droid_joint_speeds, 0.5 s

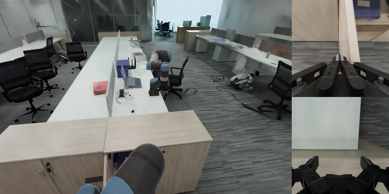R joints -105 -81 83 -91 -90 165, -35 -242 592, 0 0 -100, -100 -9 0, 85. L joints -128 -64 129 -171 -110 49, 459 574 378, 4 -42 -91, -100 -10 0, 1. Camera 195 1022 1342, -4 -85 -53, -100 4 0

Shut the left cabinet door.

[0.00, 0.00, 0.00, 0.00, 0.00, 0.00, 0.00, -0.55, -0.18, 0.50, -0.48, 0.18, -0.55, 1.00]
